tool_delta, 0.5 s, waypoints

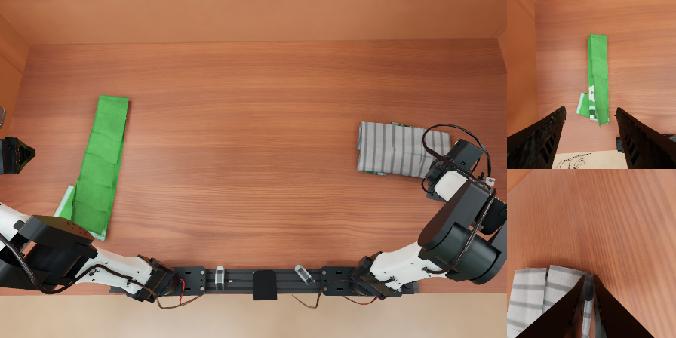R 526 868 248, 54 82 19, -21 35 -91, 11. L -501 602 243, 4 89 45, 100 -1 -7, 63. Camera 890, -1 95 32, 100 1 0

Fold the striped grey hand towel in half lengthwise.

R506493489507504495489 L500500500500500500499
